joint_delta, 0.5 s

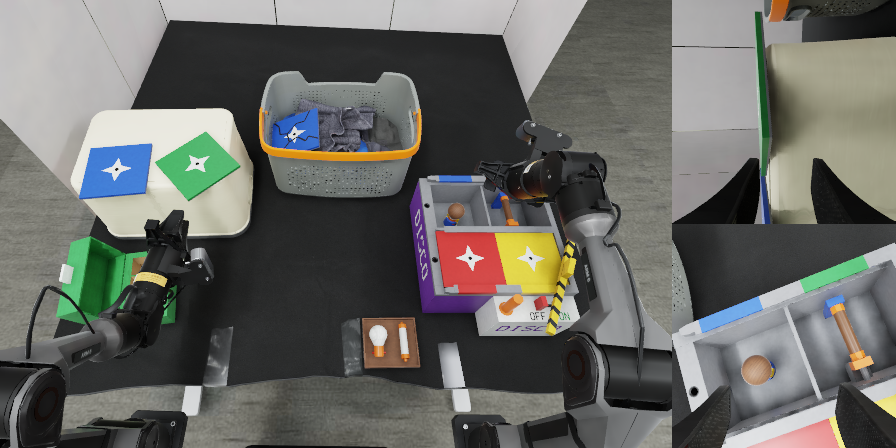R joints -4 95 -89 -3 57 18, 433 -340 253, 51 -4 -86, -32 -94 -14, 57. L joints -1 88 -18 2 -57 86, 372 281 203, 99 -8 -12, -12 1 -99, 28. Camera -4 -7 857, 50 -2 -87, 1 -100 2

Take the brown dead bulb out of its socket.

R596682432417541726501 L500500500500500500501
